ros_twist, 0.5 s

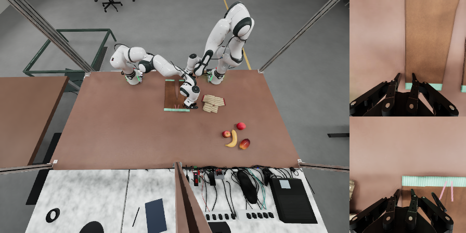R 381 159 17, -2 -2 -100, 1 -100 2, 38. L 25 169 16, 1 0 -100, 1 -100 0, 38. Camera 877 -12 1040, -35 1 -94, 1 100 0

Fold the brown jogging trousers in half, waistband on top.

right_twist: {linear: {x: 0.000, y: 0.000, z: 0.000}, angular: {x: 0.00, y: 0.00, z: 0.00}}
right_gripper: {position: 0.038}
left_twist: {linear: {x: 0.000, y: 0.001, z: 0.001}, angular: {x: 0.00, y: 0.00, z: 0.00}}
left_gripper: {position: 0.038}
